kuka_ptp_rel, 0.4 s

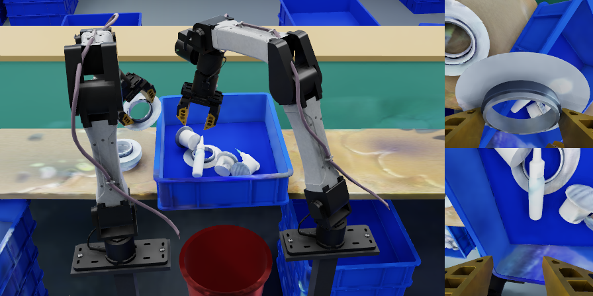R joints 38 116 109 -79 -14 50, 292 50 162, -10 24 -97, -21 -95 -21, 45. L joints 5 95 81 -62 26 -33, 354 192 170, 25 -41 -88, 52 -71 48, 65. Camera -766 83 857, 80 -8 -59, -9 -100 0

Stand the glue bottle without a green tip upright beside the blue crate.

R: PTP_REL {A1 6.47, A2 10.07, A3 5.54, A4 -3.00, A5 12.01, A6 4.12}
R: GRIP(44.6)
L: PTP_REL {A1 1.65, A2 19.60, A3 16.84, A4 -16.06, A5 -11.68, A6 -4.02}
L: GRIP(63.3)
